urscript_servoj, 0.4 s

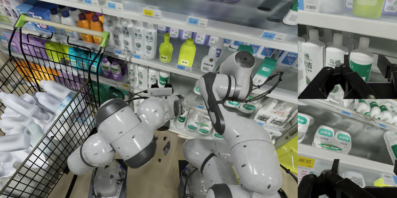R joints -4 -62 -6 -160 -2 126 -8, 351 -304 402, 47 -1 -88, 0 100 -1, 88. L joints 42 -27 -92 -149 119 133 4, 480 -46 266, 100 -2 -7, -1 -100 8, 54. Camera -311 16 1141, 60 1 -80, 2 -100 0
servoj([-0.0631, -1.0796, -0.1086, -2.7864, -0.0429, 2.1922, -0.1462]) # right
rq_move(1) # right
servoj([0.7392, -0.4787, -1.6049, -2.5923, 2.0853, 2.3209, 0.0723]) # left
rq_move(101) # left

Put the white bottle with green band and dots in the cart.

servoj([0.9885, -0.4857, -1.7673, -2.4921, 2.2842, 2.3666, 0.0335]) # left
rq_move(100) # left
